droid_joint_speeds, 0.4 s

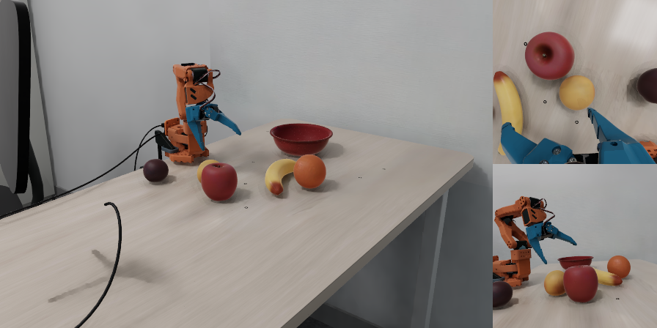R joints 32 -46 45 77 57, 133 -76 90, 20 -14 -97, -92 -38 -14, 80. Camera 876 -862 443, -59 73 -35, 78 63 0

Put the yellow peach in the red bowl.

[0.20, 0.48, -0.29, 0.12, 0.35, 0.28]
